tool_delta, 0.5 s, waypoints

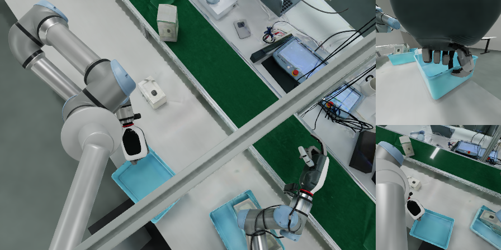R 470 1138 233, -39 -41 82, 62 54 57, 96, tips 39 54 200, 47 167 207, 32 113 125, 3 132 142, -23 143 118. L -269 1427 233, -27 93 -24, 67 0 -74, 2, tips -17 111 182, -19 125 188, -19 114 125, -3 124 104, 16 127 84. Camera 1516, 0 96 27, 100 0 0

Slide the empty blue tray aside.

L494498502500500501498i500500500
